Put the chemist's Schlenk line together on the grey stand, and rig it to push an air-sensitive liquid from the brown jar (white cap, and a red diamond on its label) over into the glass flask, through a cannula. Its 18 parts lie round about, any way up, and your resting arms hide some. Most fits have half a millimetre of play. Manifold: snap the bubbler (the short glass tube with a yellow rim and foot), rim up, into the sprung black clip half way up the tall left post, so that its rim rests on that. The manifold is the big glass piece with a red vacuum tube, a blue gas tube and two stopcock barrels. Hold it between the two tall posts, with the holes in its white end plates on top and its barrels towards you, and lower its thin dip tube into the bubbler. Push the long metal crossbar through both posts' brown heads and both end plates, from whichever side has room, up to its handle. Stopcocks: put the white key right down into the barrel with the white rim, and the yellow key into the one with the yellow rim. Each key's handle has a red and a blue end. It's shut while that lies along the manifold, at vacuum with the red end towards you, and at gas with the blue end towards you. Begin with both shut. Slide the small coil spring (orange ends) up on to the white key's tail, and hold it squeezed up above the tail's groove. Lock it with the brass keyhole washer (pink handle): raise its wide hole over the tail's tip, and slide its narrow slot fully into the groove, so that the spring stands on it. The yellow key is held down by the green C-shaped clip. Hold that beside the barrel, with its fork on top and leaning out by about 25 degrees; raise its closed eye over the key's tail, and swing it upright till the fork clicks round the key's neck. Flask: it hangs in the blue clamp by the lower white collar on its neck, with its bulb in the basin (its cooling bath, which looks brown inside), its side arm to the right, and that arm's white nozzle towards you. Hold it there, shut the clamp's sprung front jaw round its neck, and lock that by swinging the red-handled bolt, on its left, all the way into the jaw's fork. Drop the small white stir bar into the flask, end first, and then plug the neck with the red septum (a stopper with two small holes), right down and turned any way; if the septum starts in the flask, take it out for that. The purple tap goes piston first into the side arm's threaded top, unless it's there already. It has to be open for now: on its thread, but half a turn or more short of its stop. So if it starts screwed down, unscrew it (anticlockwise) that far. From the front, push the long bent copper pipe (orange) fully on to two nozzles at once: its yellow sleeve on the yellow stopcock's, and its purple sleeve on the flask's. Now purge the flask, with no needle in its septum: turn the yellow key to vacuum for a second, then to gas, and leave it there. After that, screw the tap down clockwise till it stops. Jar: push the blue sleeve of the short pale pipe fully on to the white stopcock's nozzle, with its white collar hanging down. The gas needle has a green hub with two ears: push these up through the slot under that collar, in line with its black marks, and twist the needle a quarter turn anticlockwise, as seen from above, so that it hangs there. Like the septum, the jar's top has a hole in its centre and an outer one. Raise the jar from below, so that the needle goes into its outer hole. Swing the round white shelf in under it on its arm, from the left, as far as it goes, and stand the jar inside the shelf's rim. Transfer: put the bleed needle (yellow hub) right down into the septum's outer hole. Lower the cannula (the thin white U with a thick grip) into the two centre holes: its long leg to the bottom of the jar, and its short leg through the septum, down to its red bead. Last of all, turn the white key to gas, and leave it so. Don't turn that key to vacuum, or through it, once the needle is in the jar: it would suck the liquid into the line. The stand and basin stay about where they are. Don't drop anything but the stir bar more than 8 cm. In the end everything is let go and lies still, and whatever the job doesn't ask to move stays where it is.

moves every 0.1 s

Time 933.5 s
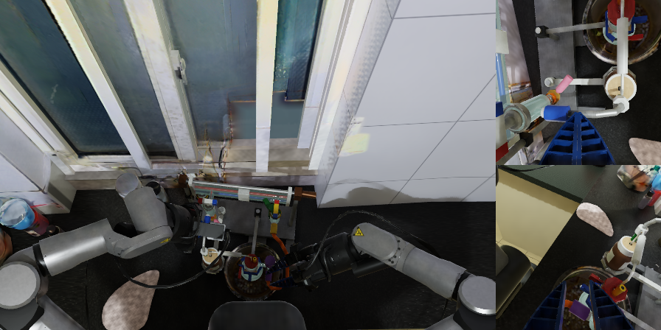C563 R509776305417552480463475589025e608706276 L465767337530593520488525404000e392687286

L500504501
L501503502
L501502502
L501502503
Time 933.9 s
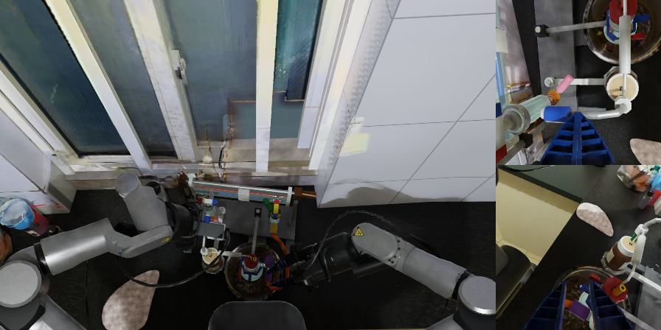C563 R509776305417552480463475589025e608706276 L465768338530593520488525404000e392688286

L501502503
L501501503
L501500503
L501500502
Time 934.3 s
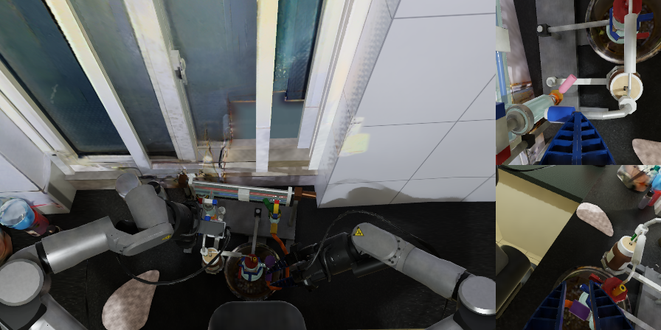C563 R509776305417552480463475589025e608706276 L465768339530593521488525404000e393688287

L502500502
L502500503
L501500502
L501500503
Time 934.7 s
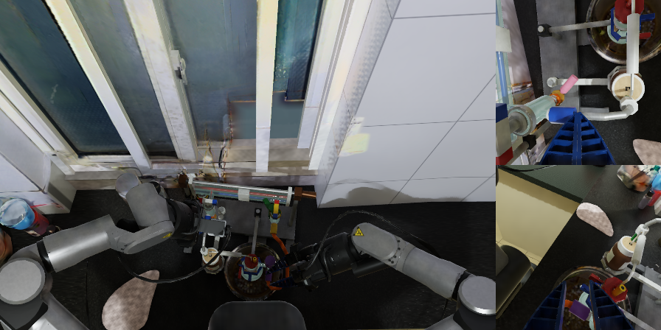C563 R509776305417552480463475589025e608706276 L465769340530593520487525404000e393688287

L501500504
L500500500
hold
hold
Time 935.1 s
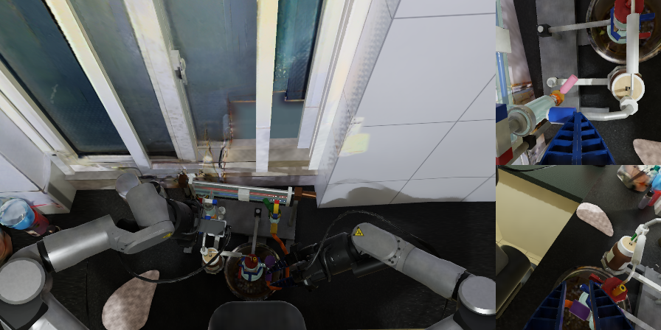C563 R509776305417552480463475589025e608706276 L465769340530593520487525404000e393688287

hold
hold
L500488500
L500476498
L502469505498500503500
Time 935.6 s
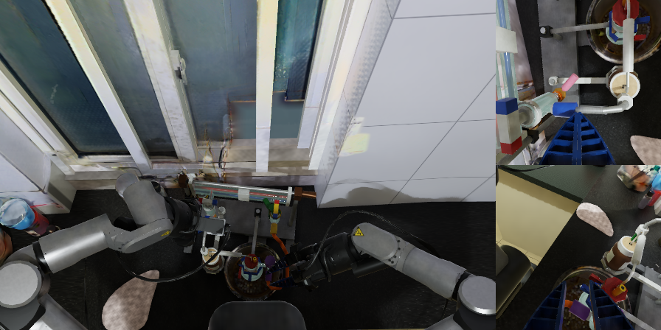C563 R509776305417552480463475589025e608706276 L464763339528594519488523404000e394686287

L503470510497500506500
L506475515496499507530
L506479517495499509530
L506487514496500507521
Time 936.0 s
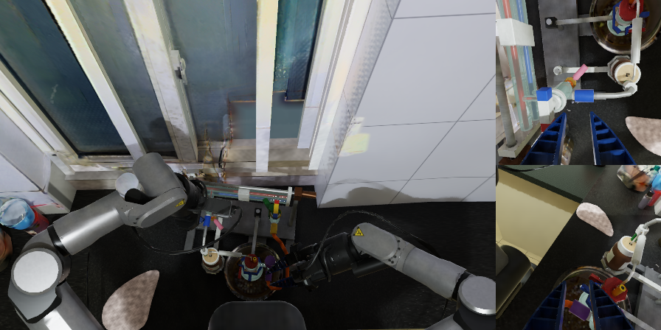C563 R509776305417552480463475589025e608706276 L465755344518597513487515402025e403683293

L505493509498500505500
L502496507498499504500
L503497506498500504500
L502497505498500503500
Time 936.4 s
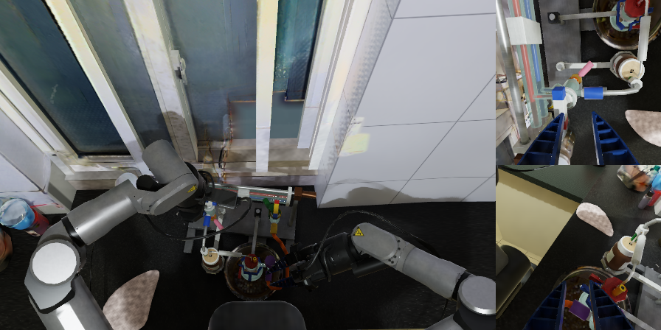C563 R509776305417552480463475589025e608706276 L466753348512599510487511401029e411682297

L502498502
L501499503498500502500
L502500503498500503500e515494503
L503499504498500503500e515493502
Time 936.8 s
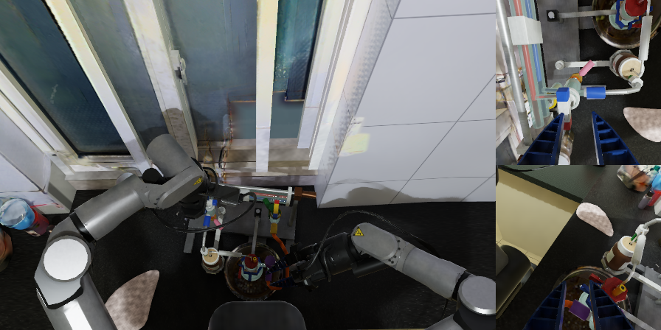C563 R509776305417552480463475589025e608706276 L466752350509599507487508401029e415681298

L501498504499500503500
L501499503
L501499503499500502500
L501499503498500503500
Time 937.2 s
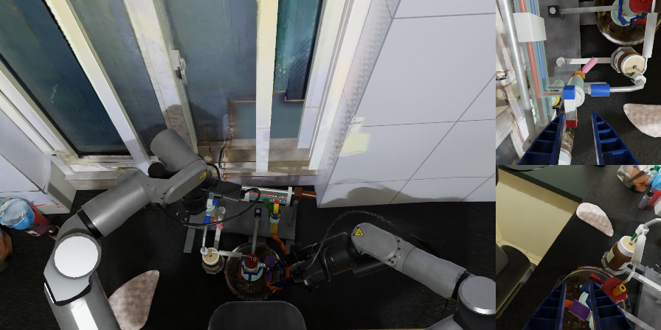C563 R509776305417552480463475589025e608706276 L466752352506600506487506401029e419681299

L502500503498500502500
L502500502
L501500501499500502500e510495500
L501500501498500503500e513496501
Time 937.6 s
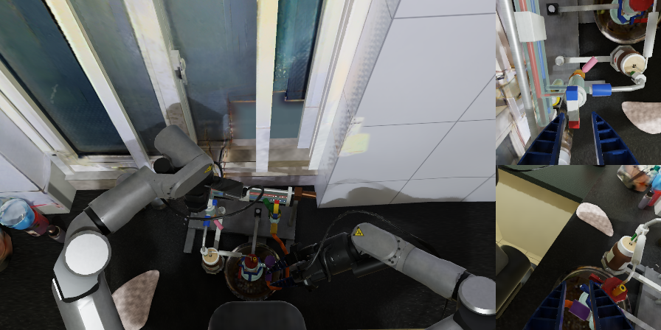C563 R509776305417552480463475589025e608706276 L467752353504600503487504401029e423681300

L502498504
L502499503499500502500
L501500502
L501500501499500502500
